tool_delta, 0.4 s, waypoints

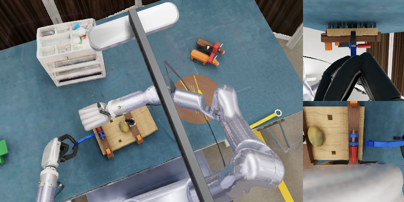R -208 1167 353, 0 100 0, -90 0 -43, 24, tips -13 98 111, -31 115 141, -31 74 86, -43 74 67, -58 71 57. L -277 1188 274, 87 26 42, -43 -2 90, 8, tips 17 99 108, 43 104 136, 34 77 77, 47 83 63, 62 81 51. Camera 1262, 0 94 35, 100 0 0

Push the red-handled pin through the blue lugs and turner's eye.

R498499527500500500506t500500499i500500500m500500500 L500500500500500500492t500500500i500500500
